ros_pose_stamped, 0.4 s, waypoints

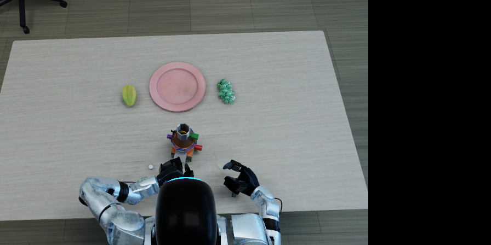R 188 -135 153, 28 64 72, 90 8 -42, 35, tips -52 61 120, -51 103 127, -62 41 42. L 232 26 102, 78 -16 -61, -20 -98 0, 48, tips 8 58 134, 9 111 131, 45 43 58. Camera -10 0 1082, 38 0 -92, -4 -100 -1
right_pose: {position: {x: 0.1883, y: -0.1352, z: 0.1534}, orientation: {x: -0.361, y: -0.094, z: -0.573, w: 0.730}}
right_gripper: {position: 0.0348}
right_thumb: {thumb_x: -0.0521, thumb_y: 0.0612, thumb_z: 0.1197}
right_index: {index_x: -0.0512, index_y: 0.1026, index_z: 0.1271}
right_middle: {middle_x: -0.0622, middle_y: 0.0408, middle_z: 0.0419}
left_pose: {position: {x: 0.2323, y: 0.0261, z: 0.1019}, orientation: {x: 0.891, y: -0.091, z: 0.442, w: 0.044}}
left_gripper: {position: 0.0476}
left_thumb: {thumb_x: 0.0082, thumb_y: 0.0580, thumb_z: 0.1339}
left_index: {index_x: 0.0091, index_y: 0.1114, index_z: 0.1308}
left_middle: {middle_x: 0.0455, middle_y: 0.0429, middle_z: 0.0582}

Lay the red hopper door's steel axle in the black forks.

right_pose: {position: {x: 0.1879, y: -0.1349, z: 0.1535}, orientation: {x: -0.361, y: -0.093, z: -0.572, w: 0.730}}
right_gripper: {position: 0.0418}
right_thumb: {thumb_x: -0.0520, thumb_y: 0.0617, thumb_z: 0.1197}
right_index: {index_x: -0.0510, index_y: 0.1018, index_z: 0.1270}
left_pose: {position: {x: 0.2291, y: 0.0264, z: 0.1024}, orientation: {x: 0.892, y: -0.094, z: 0.440, w: 0.044}}
left_gripper: {position: 0.0543}
left_thumb: {thumb_x: 0.0081, thumb_y: 0.0585, thumb_z: 0.1338}
left_index: {index_x: 0.0090, index_y: 0.1109, index_z: 0.1307}
left_middle: {middle_x: 0.0454, middle_y: 0.0429, middle_z: 0.0582}
